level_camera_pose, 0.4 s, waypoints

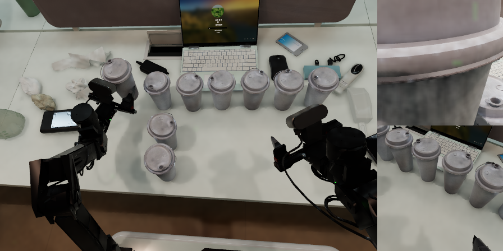R 170 657 309, -37 51 78, 91 1 42, 87. L -296 758 551, 43 6 90, 90 1 -43, 69. Camera 930, -10 88 46, 99 11 0
R543664327463551578591501542087 L426689388543506590590501457069

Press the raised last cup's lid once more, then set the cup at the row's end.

R549668323465546582592500539088 L422704394530510595595498470050
